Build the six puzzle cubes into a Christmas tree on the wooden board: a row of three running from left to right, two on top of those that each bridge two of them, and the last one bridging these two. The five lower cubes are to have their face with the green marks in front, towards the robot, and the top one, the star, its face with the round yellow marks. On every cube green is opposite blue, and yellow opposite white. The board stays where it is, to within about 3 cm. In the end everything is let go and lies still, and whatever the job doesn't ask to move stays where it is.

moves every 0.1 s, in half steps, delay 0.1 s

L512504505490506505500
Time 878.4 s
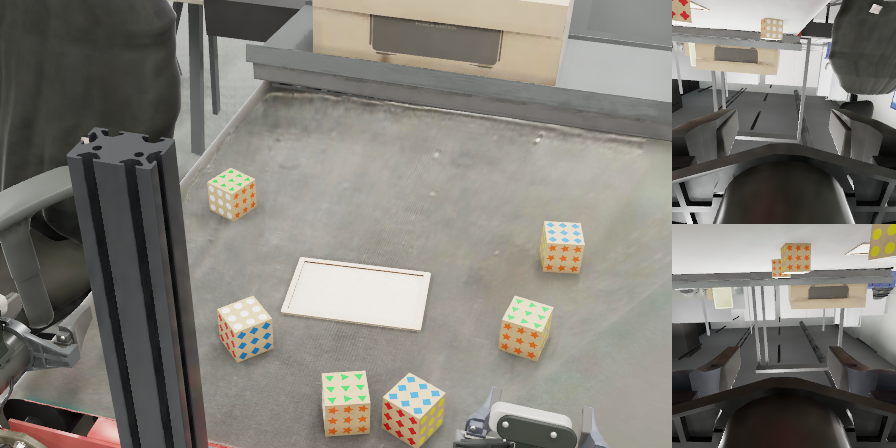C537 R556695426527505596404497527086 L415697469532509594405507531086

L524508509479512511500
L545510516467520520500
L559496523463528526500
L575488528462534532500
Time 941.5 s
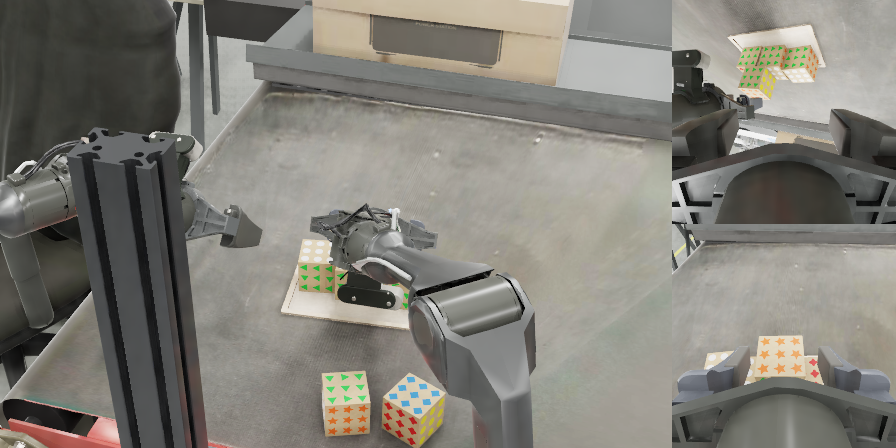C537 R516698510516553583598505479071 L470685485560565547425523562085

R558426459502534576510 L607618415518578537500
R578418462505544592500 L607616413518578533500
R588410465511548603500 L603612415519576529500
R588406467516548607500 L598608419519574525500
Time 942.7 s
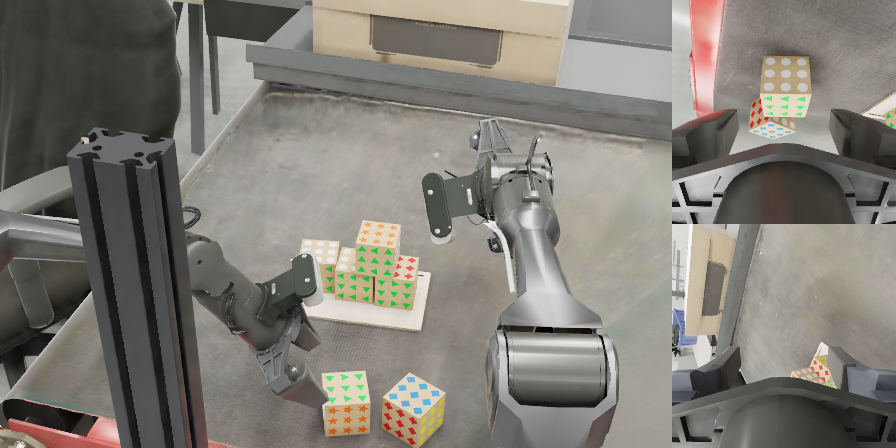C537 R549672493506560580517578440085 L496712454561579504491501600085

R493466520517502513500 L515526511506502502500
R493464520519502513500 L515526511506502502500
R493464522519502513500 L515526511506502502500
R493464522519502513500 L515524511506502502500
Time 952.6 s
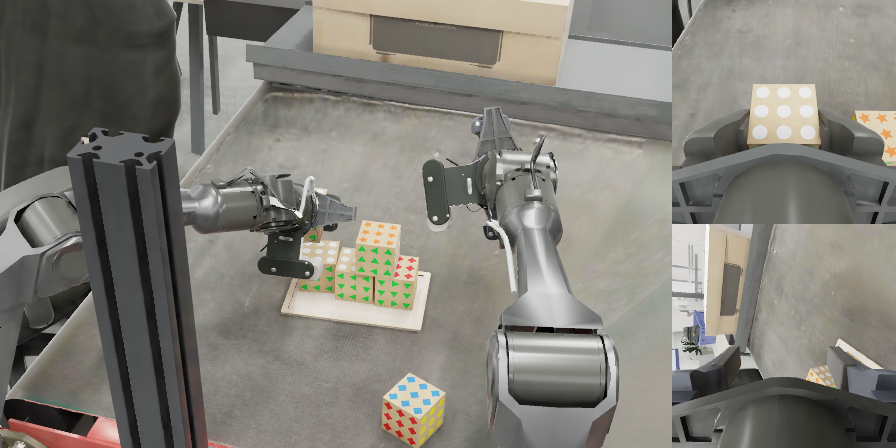C537 R548668495503554584512584446086 L492698522515559579598501481055

L528524497
L520540497
L512544497
L510540497
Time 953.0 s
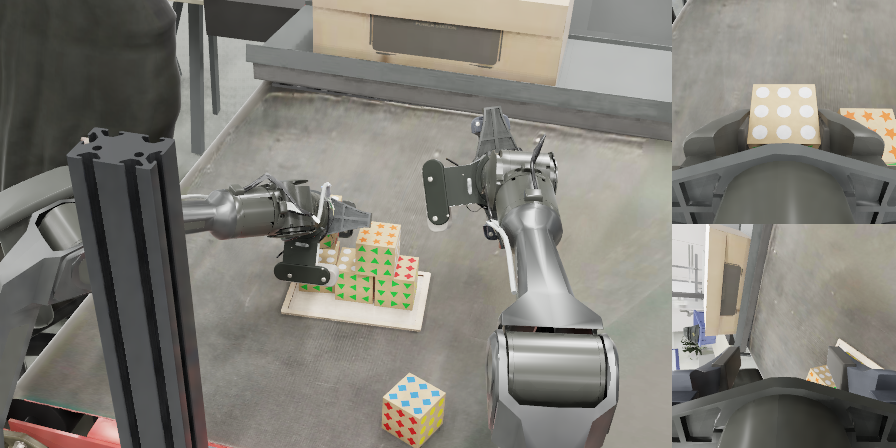C537 R548668495503554584512584446086 L496702522515560578598500481055

L508534498
L506528498
L504516498
L502506498
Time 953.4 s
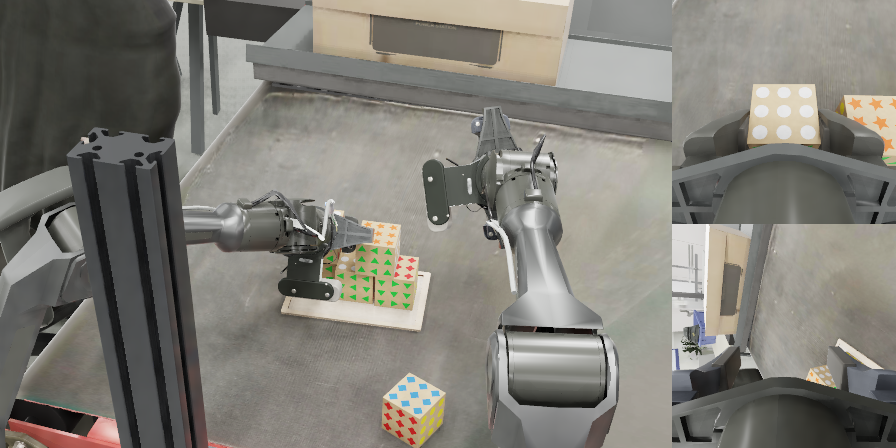C537 R548668495503554584512584446086 L497708522514560578598500482055

L500500498502502502514
L500498498502502504512
L500498500502502502510
hold
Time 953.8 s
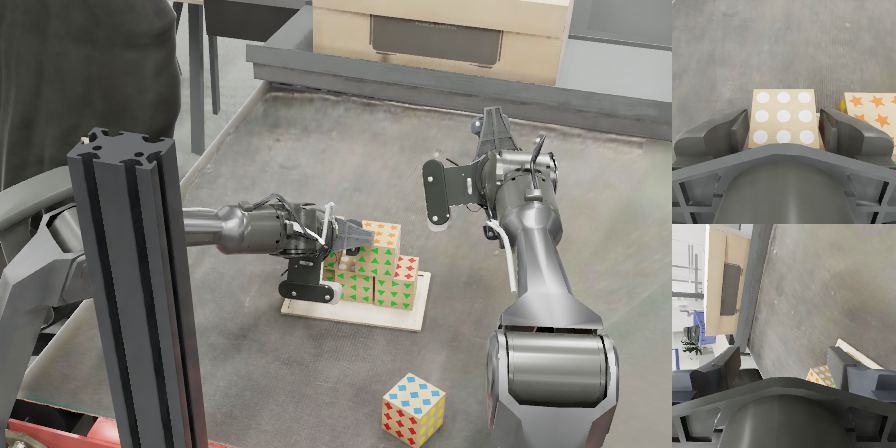C537 R548668495503554584512584446086 L497709522515560578598500481066

hold
hold
L491488480
L484476459502498502500
L479470445500498502500
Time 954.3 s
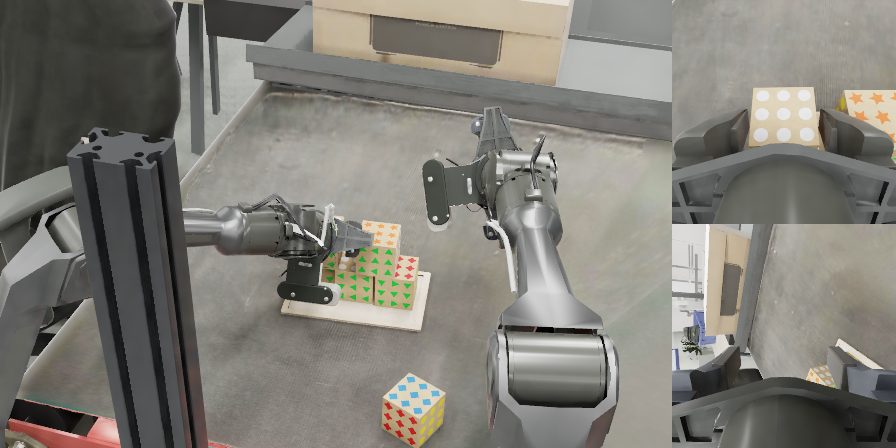C537 R548668495503554584512584446086 L497709520515560578598501480066

L477468439
L460484462498510496460
L447502485495520490460
L434510507493532480460
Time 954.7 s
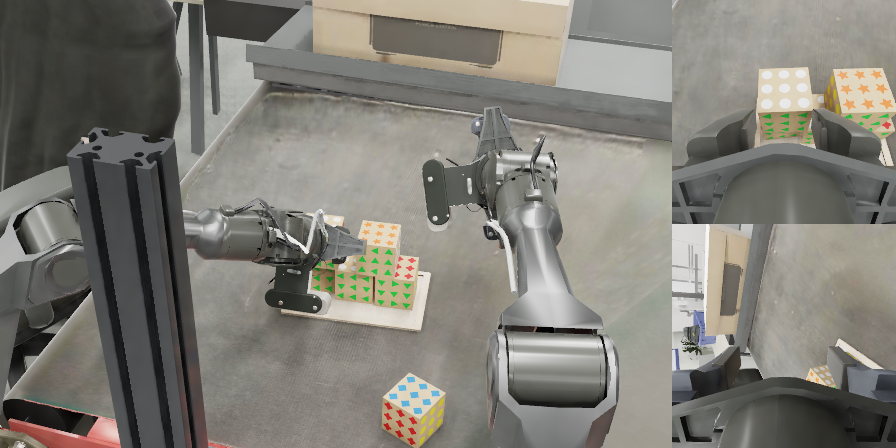C537 R548668495503554584512584446086 L493704511519561577597500476042

L427512520491536472477
L443514525493528474490
L465518526495520478500
L500530536495510486500
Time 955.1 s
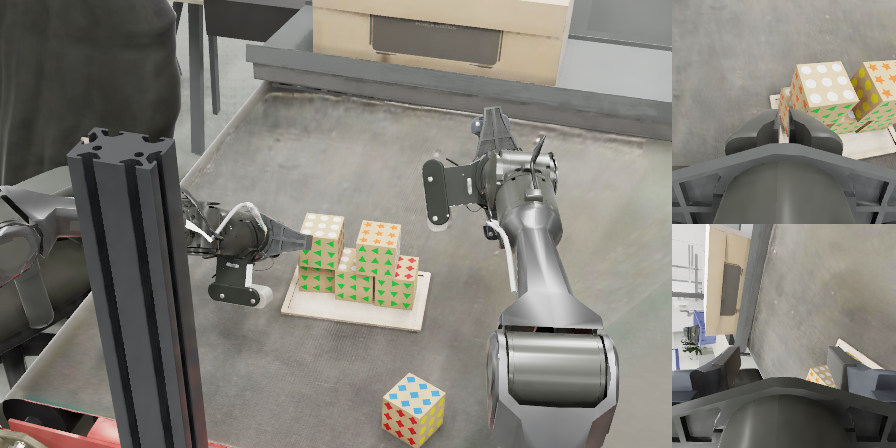C537 R548668495503554584512584446086 L481706515539559571591487460008

L520540547495502490500
L530544548494496494500
L532544544494494496500
L535528526494494496500
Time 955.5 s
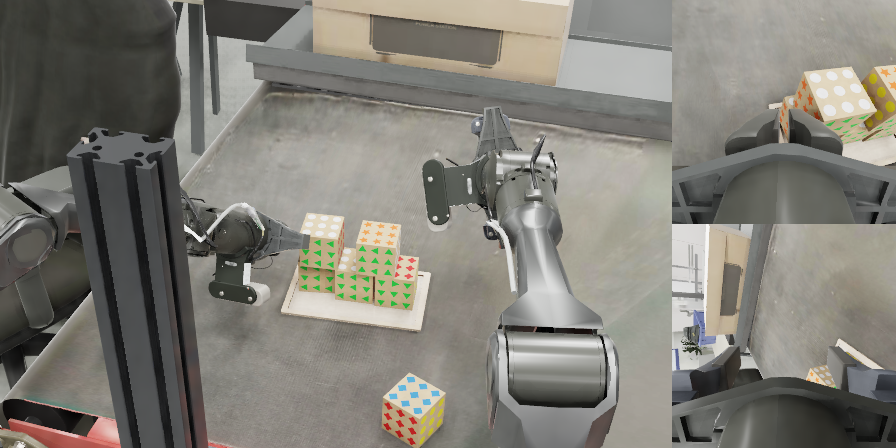C537 R548668495503554584512584446086 L483710521544557569588484456008

L535514512494494496500
R491518483493502510500 L538506500494494494500
R482538467485502519500 L540506494494494494500
R467560440476506537500 L526508497494492496500
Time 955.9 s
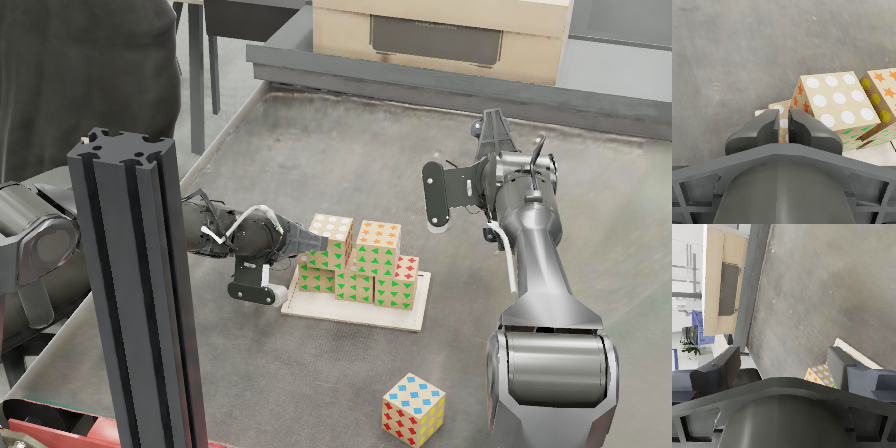C537 R548670494503555583511583445086 L490712522546557568588484454008

R454574419469508550500 L510508501494492496500
R443586401463510560500 L490484493494492496500
R436592392456512566500 L477462481494494494500
R430596386452514570500 L464444468493492490500
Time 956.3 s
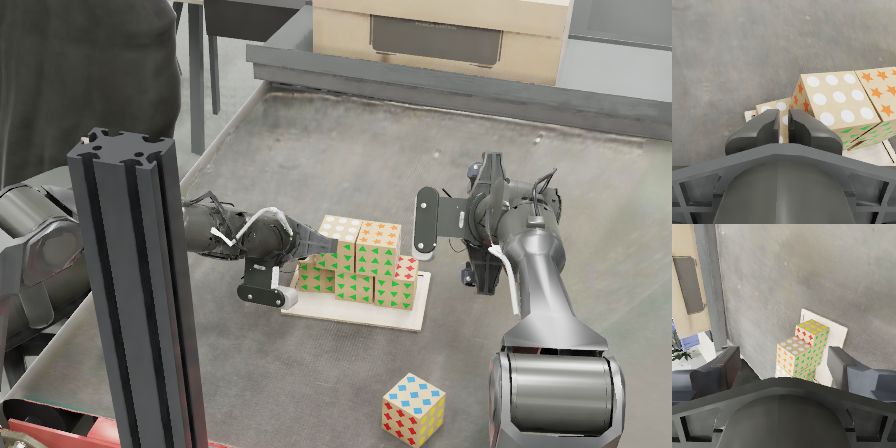C537 R541681481491567574488573433086 L492711521546557568587483454007

R426598384450516571500 L456434460489490485500
R424596382446516573500 L446432451474476467540
R422594380442518575500 L441434443458464452540
R422586384442518575500 L431432436442450431540
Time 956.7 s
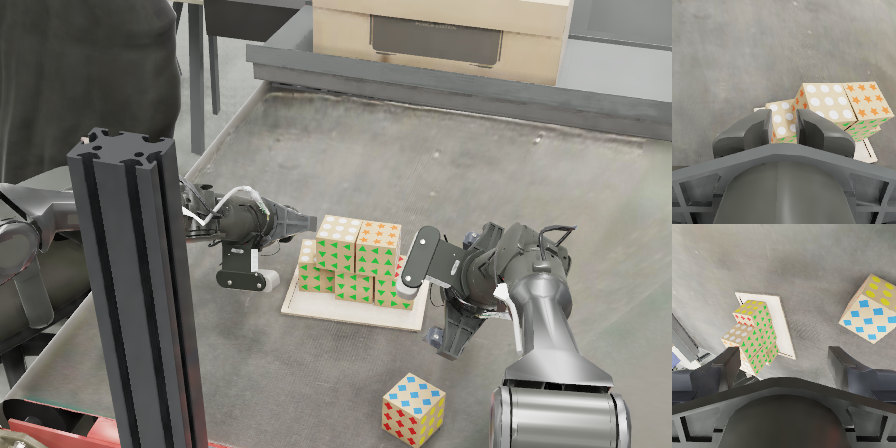C537 R532695463472576559458546421086 L484699515546556569589474462032

R422580386442518573500 L425428434434444420540
R431564406451516561500 L427428434432444414531
R438548423457512554500 L433430436433448412514
R453528447468504538500 L451446449442458425500
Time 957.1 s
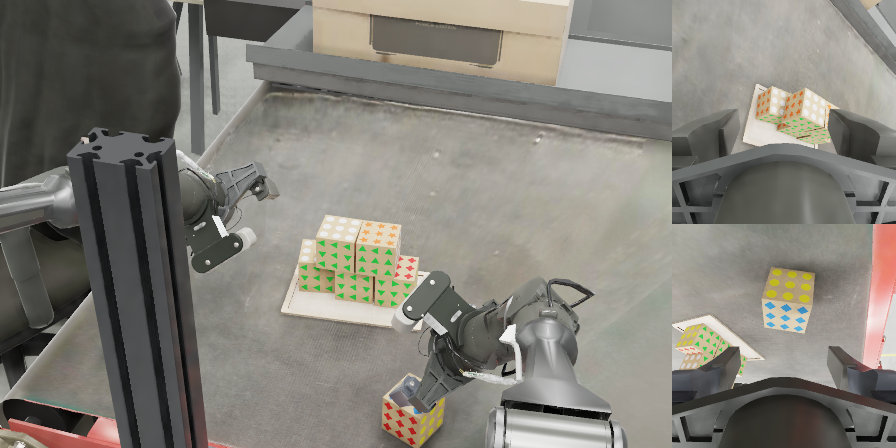C537 R525706449456577547439512422086 L470685504547559566577436503084

R460514464477498527500 L468460460453468437500
R465506472483494521500 L491482480470482458500
R465506474483494519500 L508498496481490473500
R465506474483492519500 L518506507489494481500
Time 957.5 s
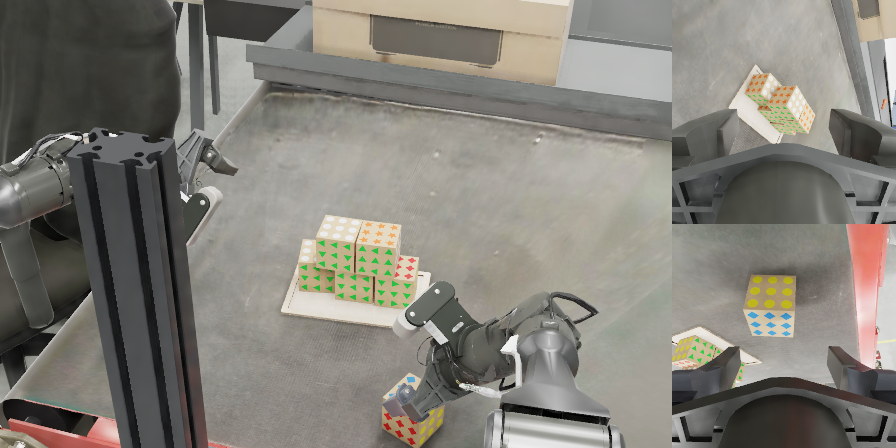C537 R524708447454576546435506425086 L461677496551559563555422529085

R467506474483492519500 L522506509493496486500
R465506474483492519500 L522506509493496486500
R465506474483492519500 L521504511493498486500
R465506474483492519500 L522504509495498488500
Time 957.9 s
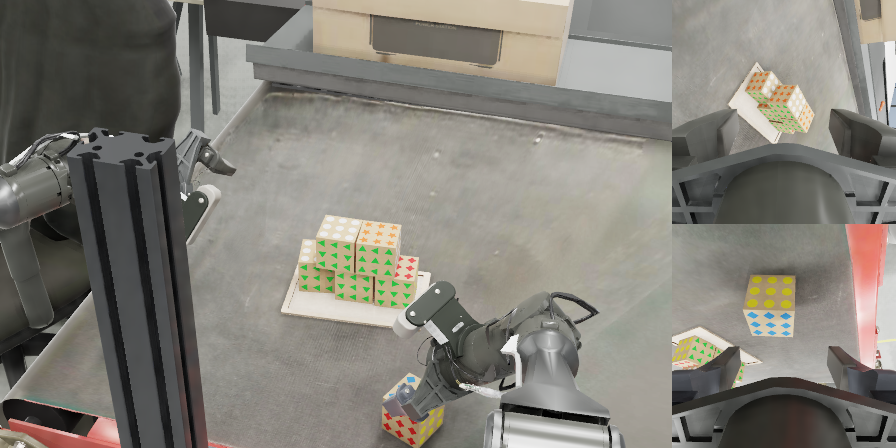C537 R524708447454576546434505425086 L461677496551559562554421531085

R465506474485492519500 L521504511495498488500
R465506474485492519500 L521504511495498486500
R471508476485492515500 L524504509495498486500
R475508477485492513500 L521502511495498488500
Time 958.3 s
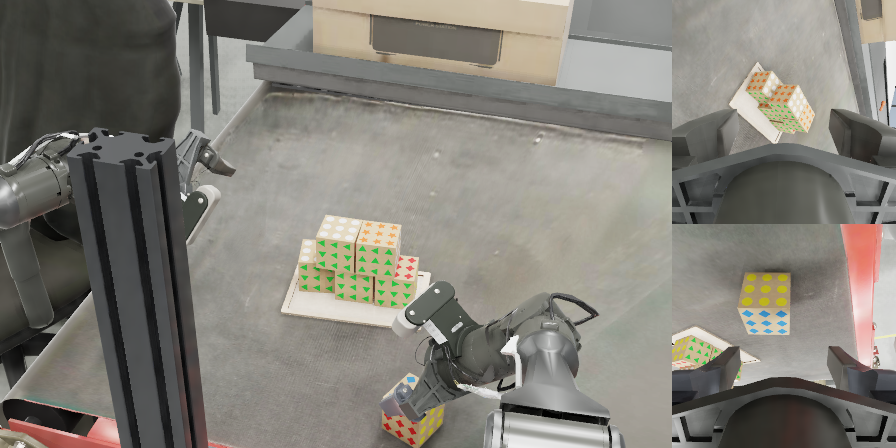C537 R523708447452575545434503425086 L461678496551560562554422531085

R475508477485492513500 L523502511495498486500
R475508477487492513500 L523502511495498486500
R475508479487492513500 L523502511497498486500
R475508479487492511500 L523502511497498488500
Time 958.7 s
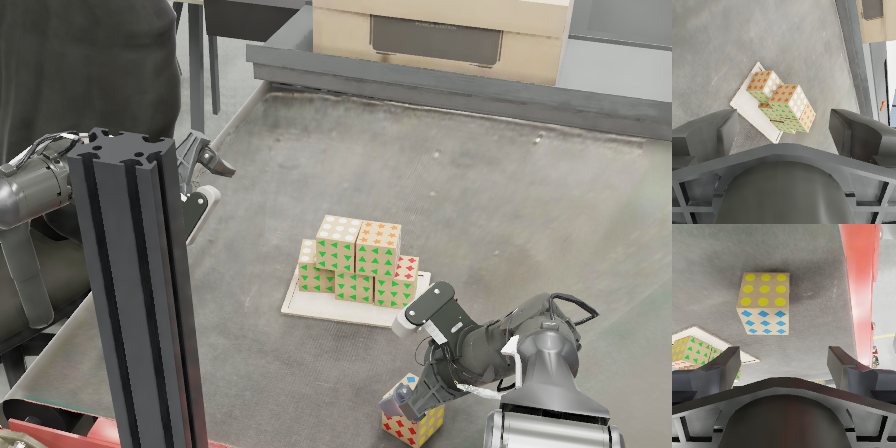C537 R523708446452575545434503425086 L461678496551560562554422531085

R475508479487492511500 L523500511495498486500
R475508479487492513500 L523500511495498486500
R477508479487492511500 L523500511497498486500
R475508479487492511500 L523500511497498486500
R475508479487492513500 L523500511497498486500
R475508479487492511500 L523500511497498486500
R475508479487492511500 L523500511497498486500
R477508479487492513500 L523500511497498486500
R477508479487492511500 L523500511497498486500
R475508479487492511500 L521502511497498488500
R475508479487492511500 L516506509496498492500
R475508479487492511500 L510506507
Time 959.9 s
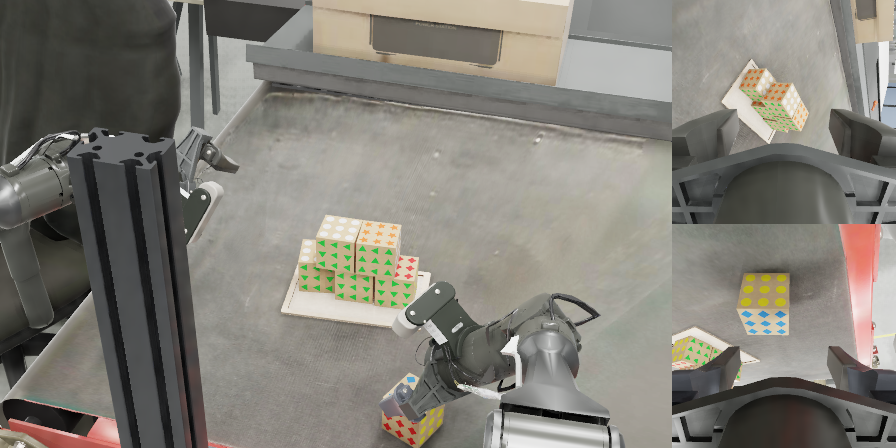C537 R523708446452575545434502425086 L463677497553557562550419532085

R475508479487492511500 L506504504
R475508479487492511500 L506504504
R475508479487492511500 L506506504
R475508479487492511500 L506504504
R475508479487492511500 L506504504
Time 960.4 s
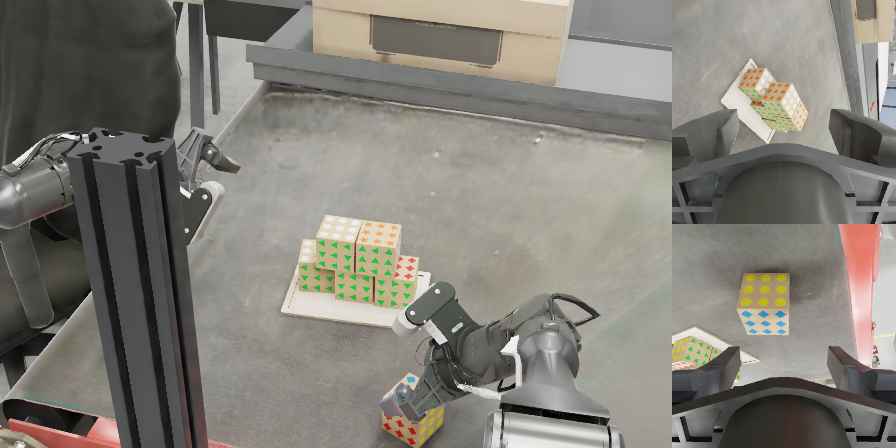C537 R523708446451575545434502425086 L463677497553557562550419532085

R477506481487492511500 L506504504
R483506485491494510500 L506504504
R504492498506498502500 L506504504
R520480507520500497500 L506504504
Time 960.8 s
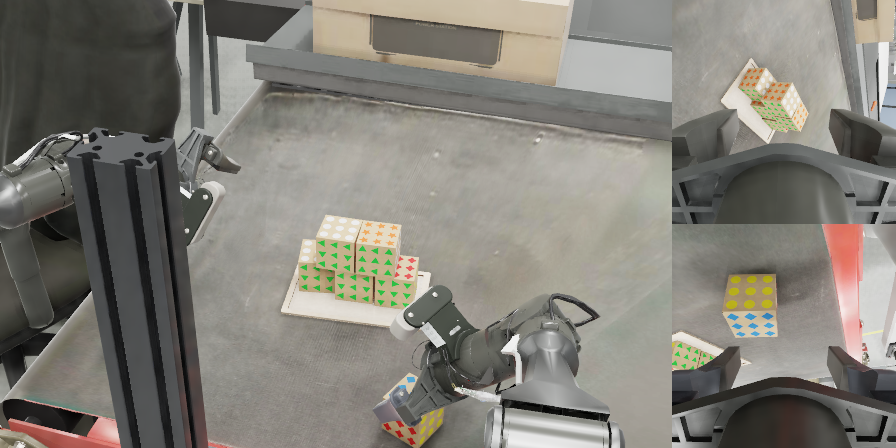C537 R521709444448575541436497423086 L463678497553558562550419532085

R531502512518500495500 L504502502
R535526512510498497500
R529550512498498500500
R523564511490498503500
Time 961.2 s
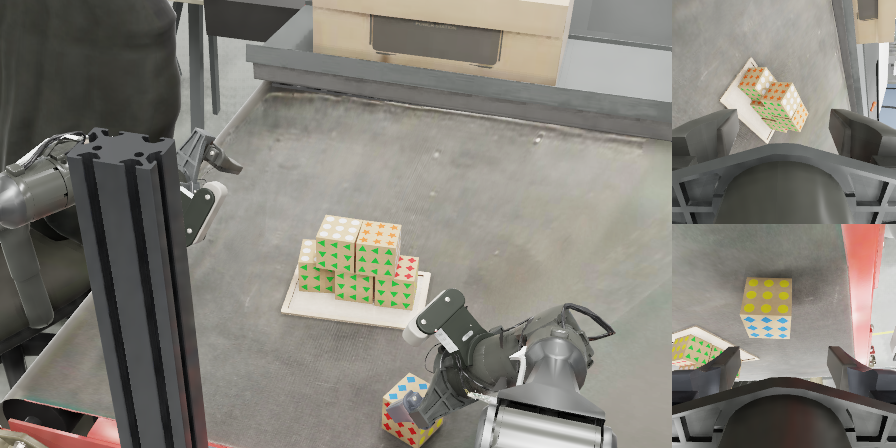C537 R525710446449573546436503423086 L464678497554558562549419533085

R507558510490498505500
R493546510494498506500
R483534511498496504500
R475530513498496504500
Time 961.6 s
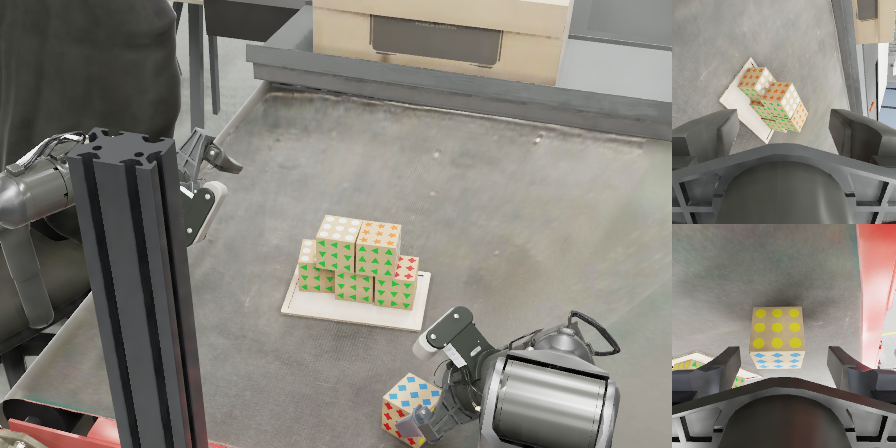C537 R528719448449574542435499424086 L464678497554557562549419533085

R471528513500494504500
R469528510500494502500
R476518505500494502460
R484508499500494502460
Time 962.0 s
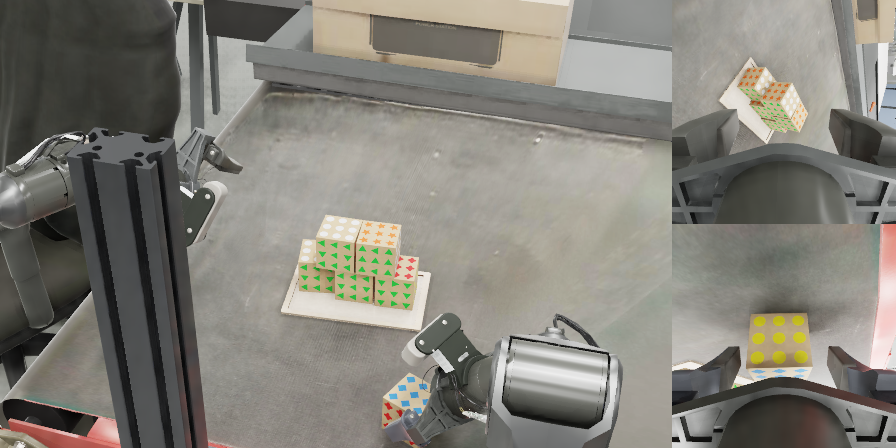C537 R525724451448575542435498424078 L464678497554557562549419533085

R488500493500494502460
R488498491500494502460
R488498491500494502460
R490498491500494502460
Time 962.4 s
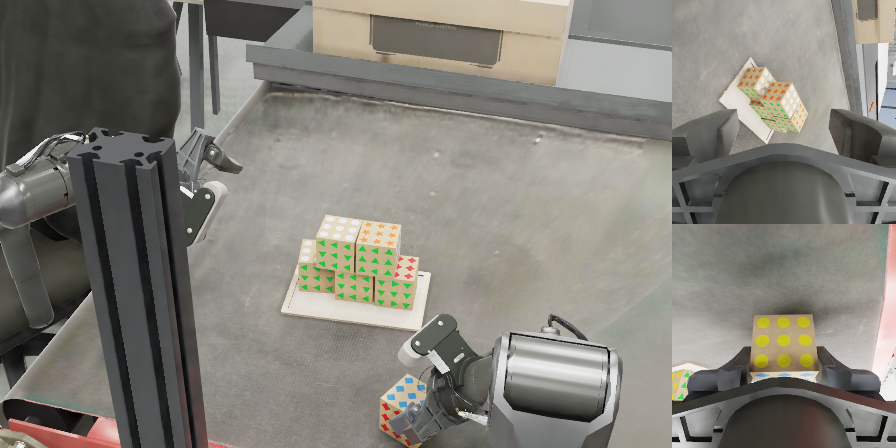C537 R524725452448574542435498424055 L464678497554557562549419533085

R490472491500494502490
R488448491502494504490
R488416503504494500490
R487396513506494496490
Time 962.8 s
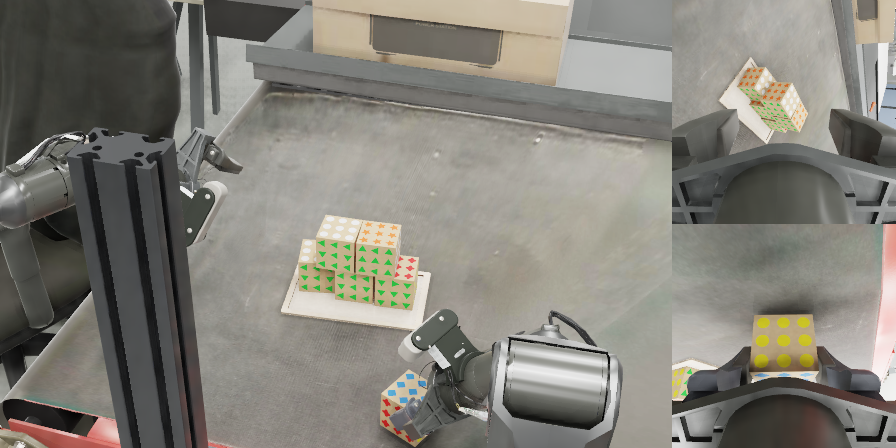C537 R524722452449574543434498425055 L464678497554557562549419533085

R486384535508498492490
R485380549511502491490
R484374569513508491490
R484370583515512491490
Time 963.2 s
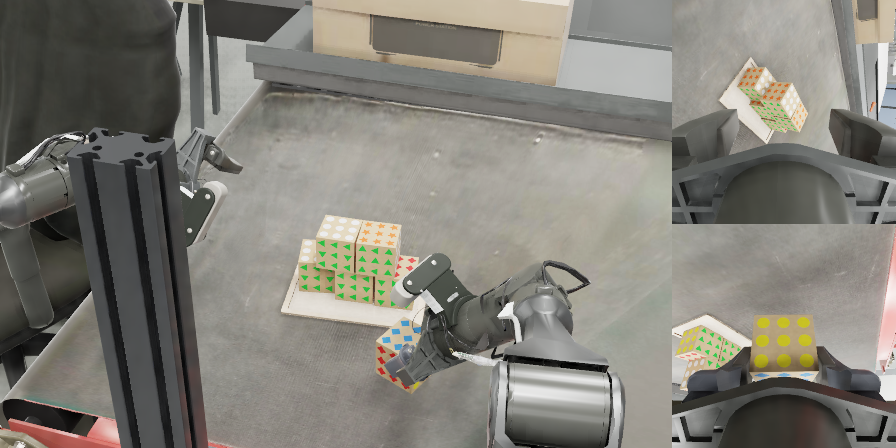C537 R522704460452574547434504425055 L464678497554557562549419533085

R483368595514520493490
R483370603514528495490
R482382617512540499490
R481390627512546501490
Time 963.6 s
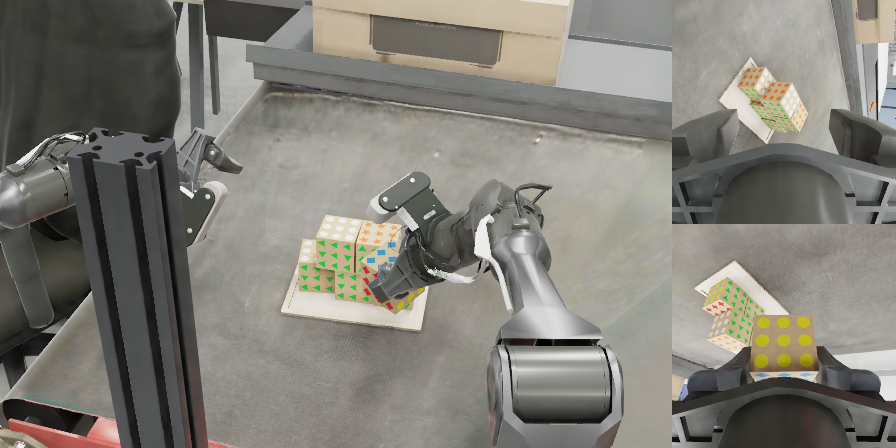C537 R518686475459574553427508432055 L464678497554557562549419533085

R481416637510556507490
R480430645510564509490
R482450643513568511490
R485460639517568511490
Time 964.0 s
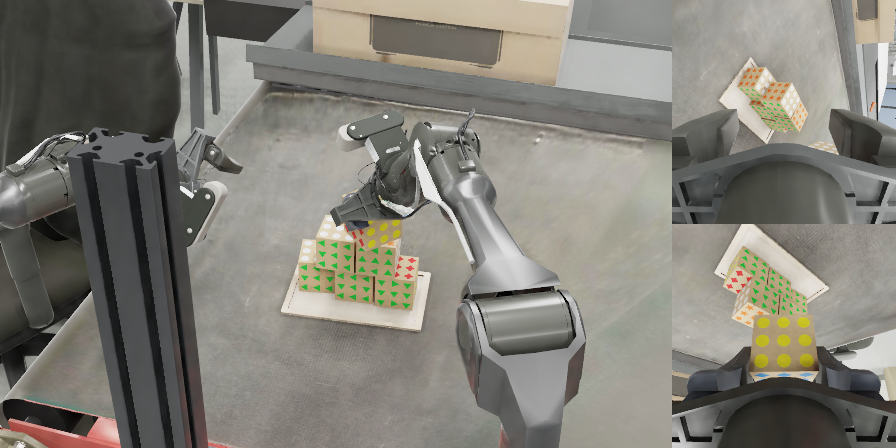C537 R512682497474577558410503456055 L464678497554557562549419533085

R494458612524556509490
R499448586528546507490
R509428551530526502490
R517408529532512498490
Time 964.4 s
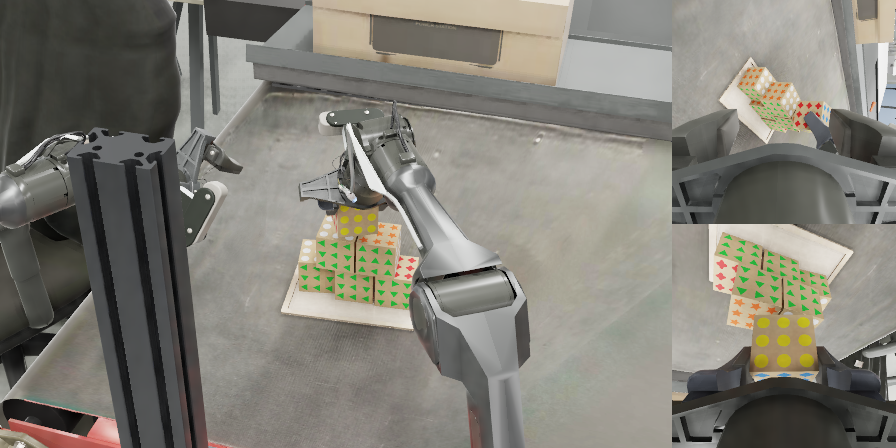C537 R508691513489580560401498486055 L464678497554557562549419533085

R519396517532504496490
R519394513534502496490
R519396513532500494490
R519398513532500494490
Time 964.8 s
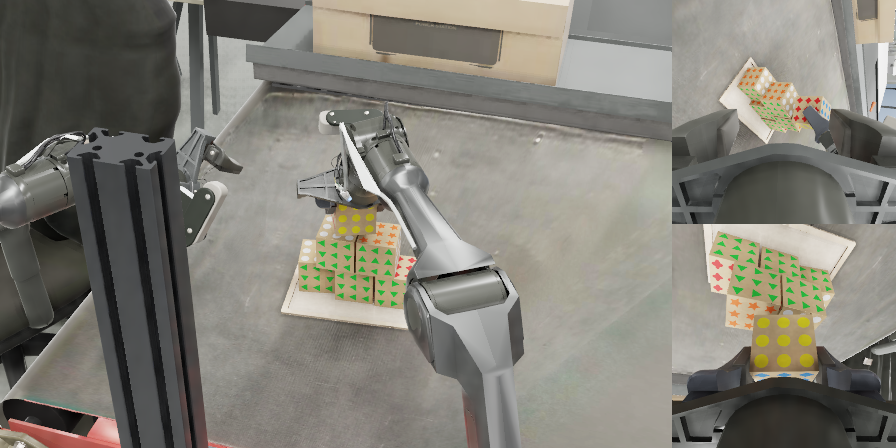C537 R507692515491580560401497489055 L464678497554557562549419533085

R519398513532500494490
R519398513532500494490
R519398513532500494490
R519398513532500494490
R519400513532500494490
R519400511532500494490
R515408511530500496490
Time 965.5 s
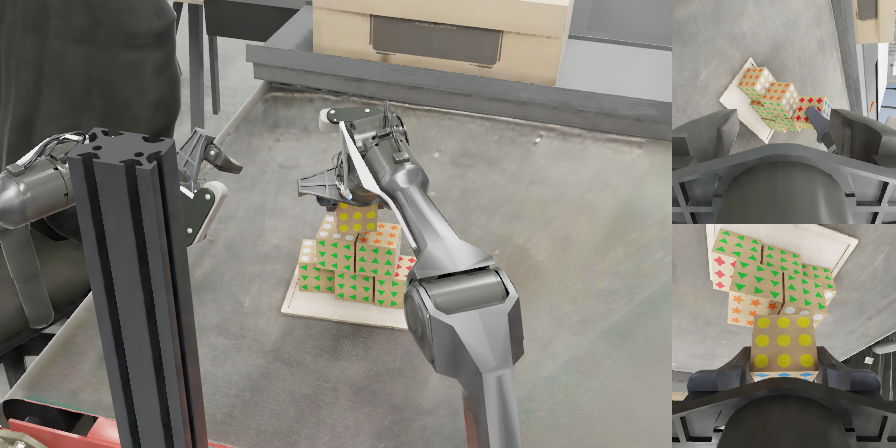C537 R508691515492579561401498489055 L464678497554557562549419533085

R514414509528500497490
R514418509526500497490
R514420509526500495490
R514420507526500495490
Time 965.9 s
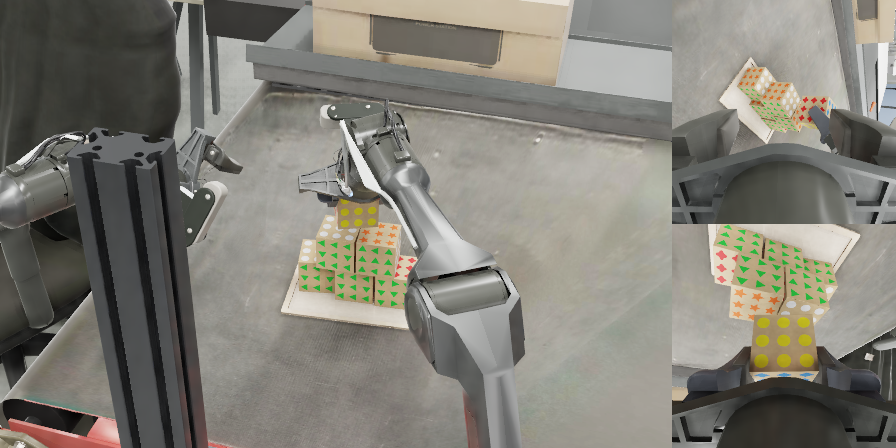C537 R508689515492578562401498489055 L464678497554557562549419533085

R514420507526500495490
R512420507526500497490
R512422507524500497490
R512424507524500497490
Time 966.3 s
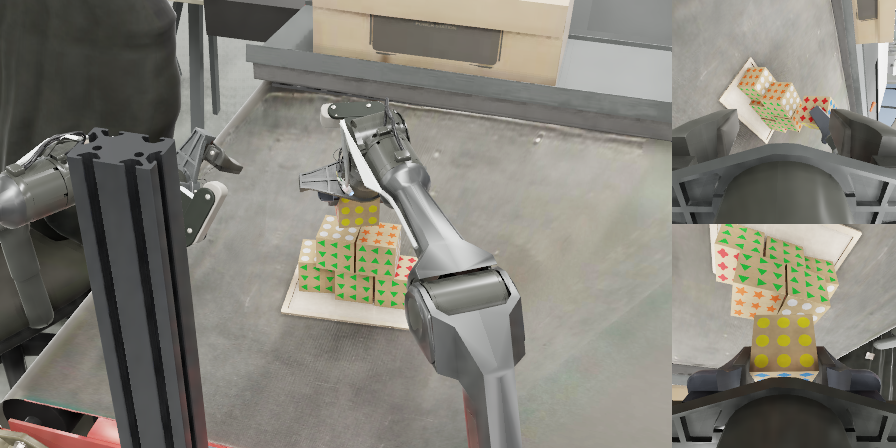C537 R508689515492577563401499490055 L464678497554557562549419533085

R512424507524500497490
R512424507524498497490
R512424507524500497490
R512424507524500497490
R510424507524500497490
R512424507524498497490
R512424507524500497490
R512424507524500497490
R510424507524500497490
R514430509524510495490
R518436509522522495490
R519442511524538495490
R523450511526550495490
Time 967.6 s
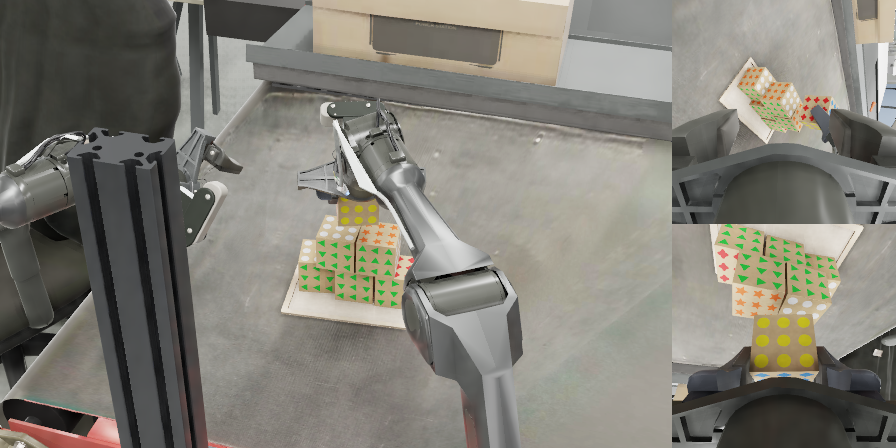C537 R509689516497577564400499497055 L464678497554557562549419533085

R521462513526542495490
R519470513524526493490
R519470511522510493490
R517468513520502491490
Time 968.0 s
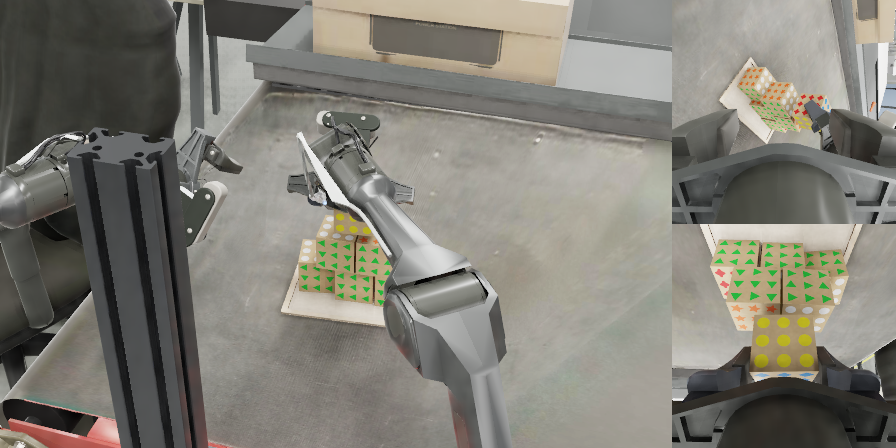C537 R509693516512576564402499518055 L464678497554557562549419533085

R517454513522500491490
R515438513522498491490
R517436511520498491514
R518436509520498491512
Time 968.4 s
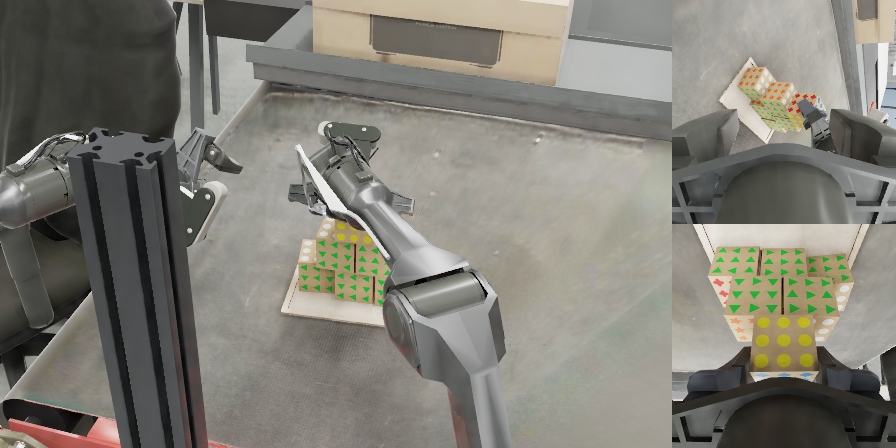C537 R509696516513575565402499520056 L464678497554557562549419533085

R518436509520498491510
R518436509519496491500
R518434509519496491500
R516434509520496491500
R514406497522496491500
R515380483522498491500
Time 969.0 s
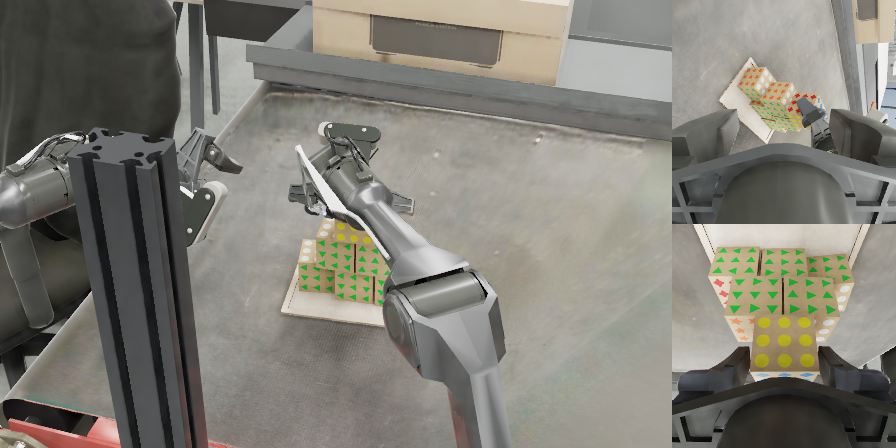C537 R509696516513575565402499520066 L464678497554557562549419533085

R517366473522498491500
R520364467522498491500
R541378474520496495500
R563394481520496499500
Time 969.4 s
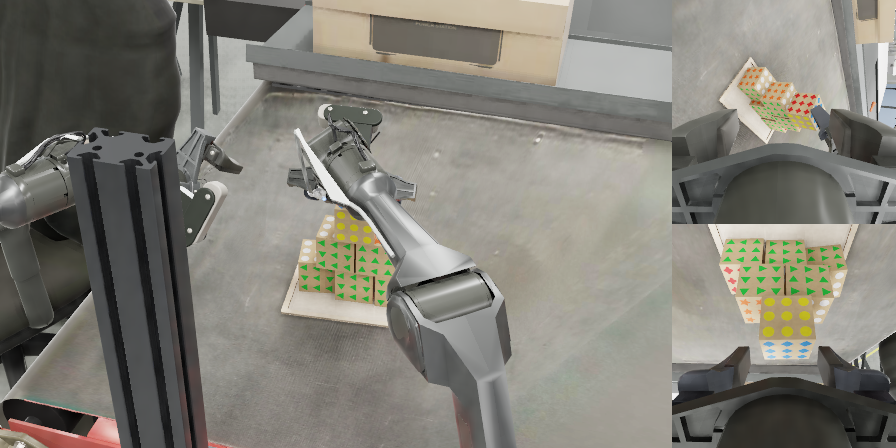C537 R509686512513573567402498520066 L464678497554557562549419533085

R595400487522496503520
R625402491526498507520
R643398493532498508510 L500502500
R645394494538500508500
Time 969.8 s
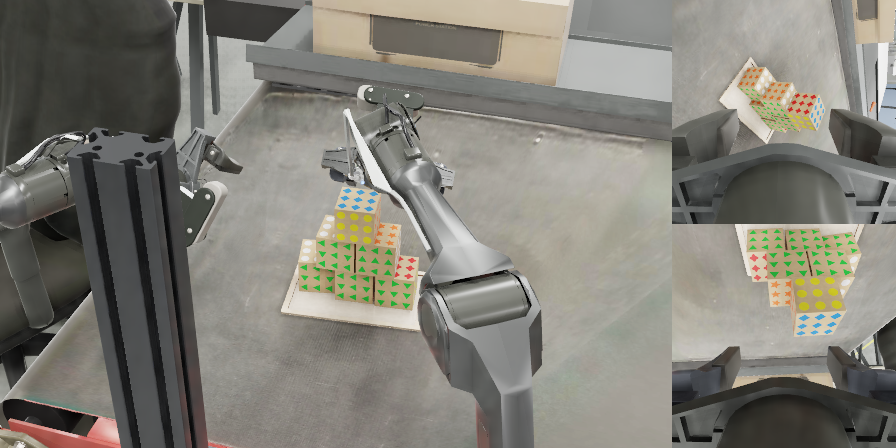C537 R522679509507573568402491520085 L464678497554557562549419533085

R639394493540502504500 L492500496498500502500
R628396495542504502500 L486500493496498504500
R604408495538504498500 L486500493
R582420496534504496500 L488498495
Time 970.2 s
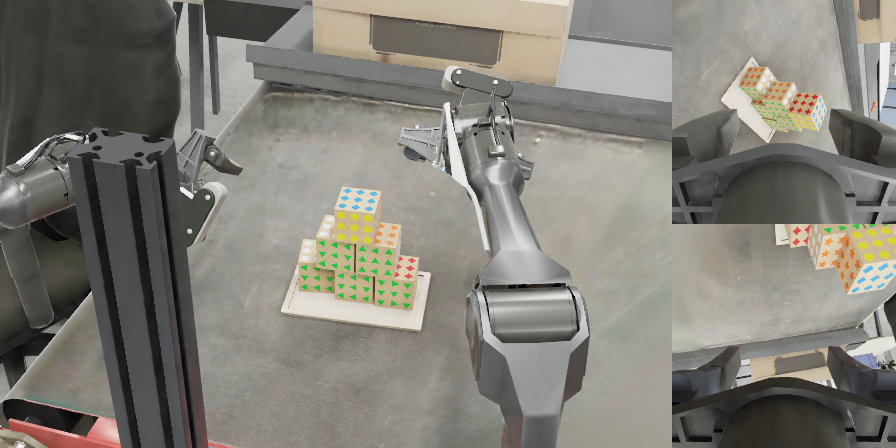C537 R543670508503565576404480521085 L464679497553559561549420534085

R550432499528504493500 L490494497
R528440499522502493500 L490492497
R514444501520500491500 L492492498
R512446501520500491500 L492492498
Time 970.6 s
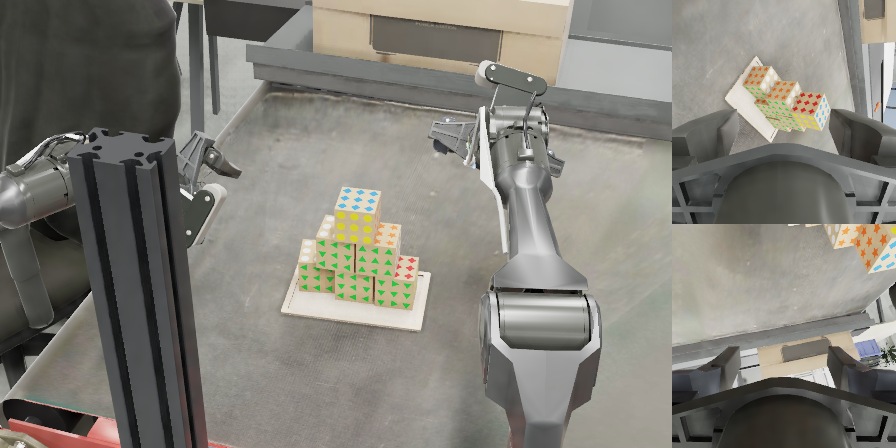C537 R550668507504561579405478522085 L463679497553560561550421535085

R514446501520500491500 L490492497
R514446501520500491500 L492492498
R514444501519500491500 L492492498
R514444501519502491500 L490492497
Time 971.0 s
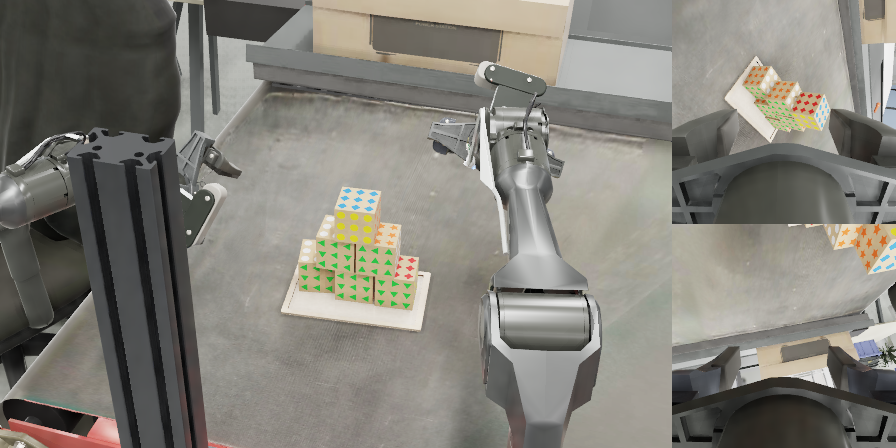C537 R550668507504561579405478521085 L463679497553560561549420535085

R514444501520502491500 L492492498
R514444501520502491500 L492492498
R514446501519502491500 L492492498
R514444501519502491500 L492492498
R514444501520502491500 L492492498
R514444501520500491500 L490492497
R514444501519500491500 L490492497
R514444501519502491500 L492492500
R514444501519502491500 L494492500
R514444501520502493500 L492492500
R514444501518502493500 L494492500
R514446501518502493500 L494492500
R514444501518502493500 L494492500
R514444501518502493500 L494492500
R514446501518502493500 L494492500
R514446501518502493500 L494492500
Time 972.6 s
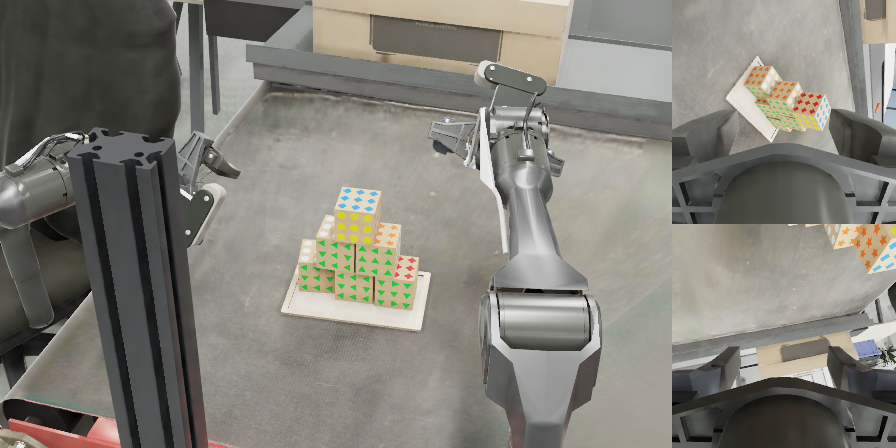C537 R550668507504561579405478521085 L463679496552560560550421535085

R514446501518502493500 L496492502
R514446501518502493500 L498494502
R514446501518502493500 L498496502
R514446501518502493500
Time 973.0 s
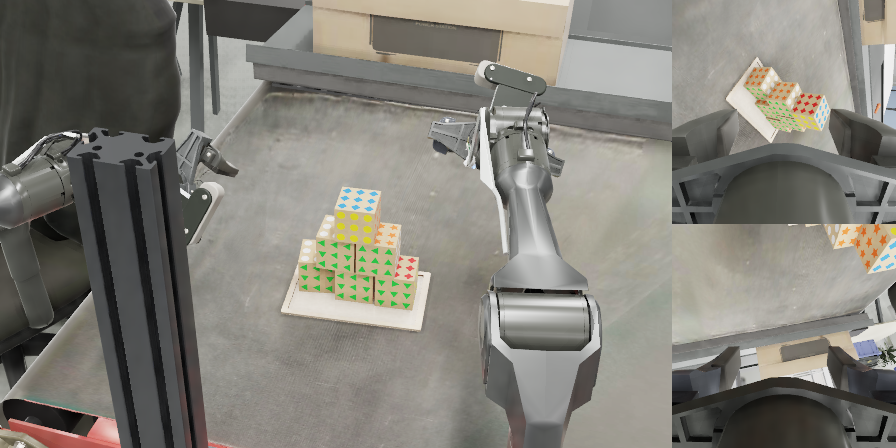C537 R550667507504561579405478521085 L462678496552560561550421535085

R512450501518502493500
R510462501514500493500
R506480500508500494500
R506492502
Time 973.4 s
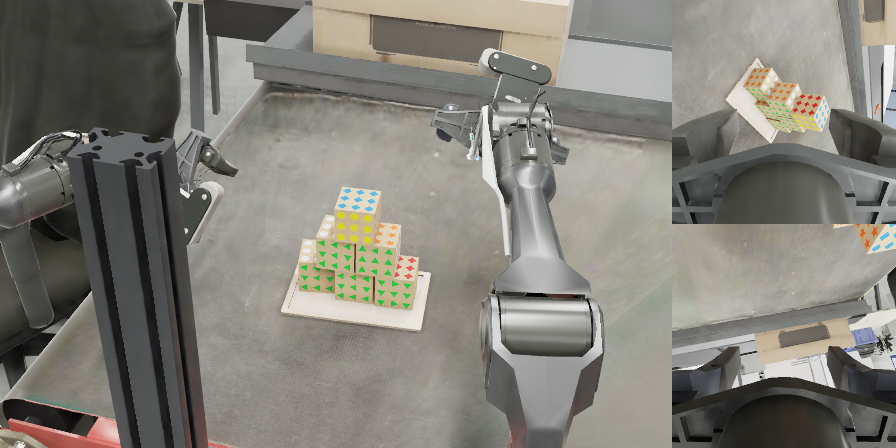C537 R551662507505555583405478520085 L462678496552560561550421535085

R504496502
R504498502
R504498502
R504498502
R504498502
R504498502
R504498500
